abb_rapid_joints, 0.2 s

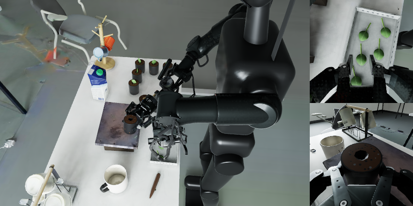R joints 36 -2 20 59 44 7 3, 437 57 132, 59 74 -31, 78 -62 0, 63. L joints -87 4 57 -88 81 11 -1, 284 72 55, 12 -49 -87, -97 -23 0, 37. Camera 240 753 1057, 8 -67 -73, -99 -12 0
T_ROB_R: MoveAbsJ [36.4,-2.1,20.3,59.2,43.9,6.7,3.3], vmax, fine, tool0;
T_ROB_R: g_MoveTo 63.1;
T_ROB_L: MoveAbsJ [-87.0,4.2,57.4,-88.1,80.9,11.1,-0.5], vmax, fine, tool0;
T_ROB_L: g_MoveTo 37.2;

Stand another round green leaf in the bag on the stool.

T_ROB_R: g_MoveTo 52.6;
T_ROB_L: MoveAbsJ [-84.3,3.2,57.4,-84.9,81.3,11.3,-1.0], vmax, fine, tool0;
T_ROB_L: g_MoveTo 38.4;
